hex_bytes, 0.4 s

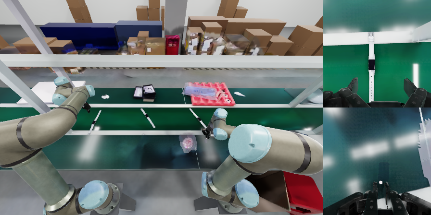R 390 918 495, 0 100 0, -97 0 25, 15. L -638 784 645, 0 100 0, -100 0 4, 87. Camera 940, 1 75 66, 100 -1 0

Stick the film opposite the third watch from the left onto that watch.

80580482E7F080585BD60800800800800800800000
